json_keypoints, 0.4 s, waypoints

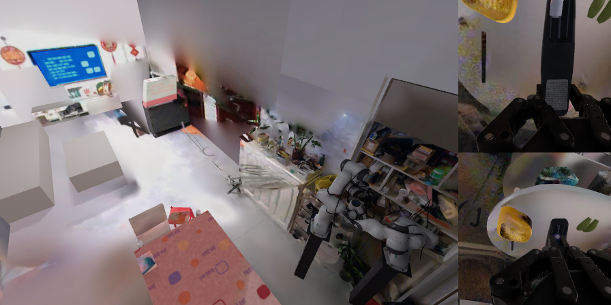R 241 76 57, 50 -12 -86, 21 98 -2, 9. L 367 65 12, 1 2 -100, 18 98 3, 42. Camera -1488 495 1805, 70 38 -61, 48 -88 0
{"right": {"points": [181.2, 90.7, 159.9, 238.2, 61.8, 57.3, 244.2, 90.4, 56.7]}, "left": {"points": [366.2, 62.4, 132.2, 372.3, 95.6, 13.0, 361.5, 35.1, 11.4]}}

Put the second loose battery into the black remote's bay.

{"right": {"points": [200.0, 88.9, 150.5, 260.6, 66.9, 48.8, 264.4, 86.5, 48.8]}, "left": {"points": [365.8, 61.9, 126.5, 367.6, 75.6, 6.9, 363.8, 54.6, 6.3]}}
